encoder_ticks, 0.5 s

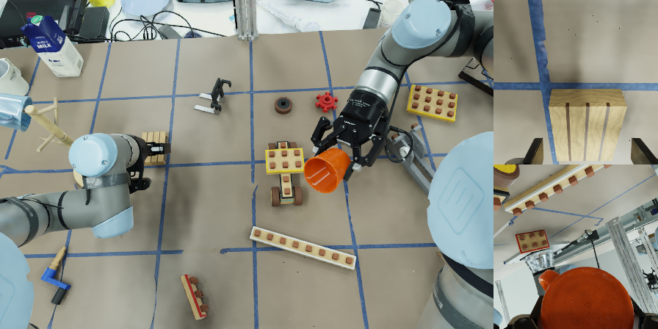R joints 84 -56 78 -42 -64 28, 431 -162 206, -80 52 -29, -60 -74 32, 69. L joints -85 -113 -128 1 88 -177, 585 278 46, 50 1 -87, -1 100 0, 81. Camera 177 -20 802, 42 4 -91, -2 -100 -5
3005,1411,2938,1575,1323,2364,69,1077,757,594,2064,3049,38,81

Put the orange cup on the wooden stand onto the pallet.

2999,1403,2947,1586,1321,2378,29,1077,757,594,2064,3049,38,81
